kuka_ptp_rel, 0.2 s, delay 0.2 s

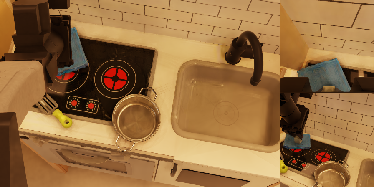R joints 13 106 59 1 2 3, 432 94 38, 68 11 -72, 16 -99 -1, 20. Camera 97 -145 780, 35 6 -94, 18 -98 0

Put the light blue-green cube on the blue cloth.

PTP_REL {A1 0.04, A2 0.06, A3 0.15, A4 -0.18, A5 0.05, A6 0.06}
GRIP(0.0)
